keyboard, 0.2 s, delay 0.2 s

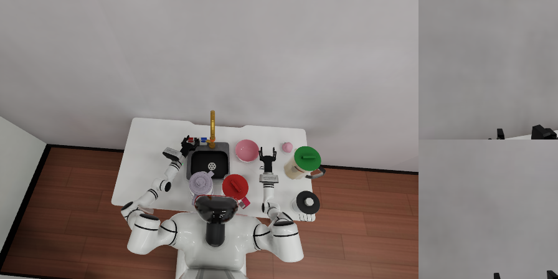R 335 1192 483, 7 -8 99, 99 -9 -8, 62. L -103 1180 544, 42 22 88, 91 -11 -40, 57. Camera 1345, 0 91 42, 100 0 0

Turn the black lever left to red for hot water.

R> a22 r4 k3 q6 l4 L> a15 f8 l4 x1
